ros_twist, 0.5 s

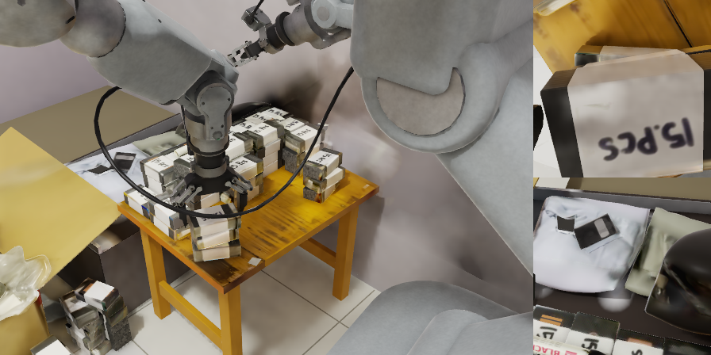R 542 -196 256, 81 14 -57, 16 -99 -2, 100. L 343 64 67, 6 -3 -100, -50 -86 0, 100. Camera -244 595 679, 54 -64 -55, -76 -65 0

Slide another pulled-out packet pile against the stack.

right_twist: {linear: {x: 0.000, y: 0.000, z: 0.000}, angular: {x: 0.00, y: 0.00, z: 0.00}}
right_gripper: {position: 0.100}
left_twist: {linear: {x: -0.001, y: 0.002, z: -0.079}, angular: {x: 0.01, y: 0.00, z: -0.01}}
left_gripper: {position: 0.084}
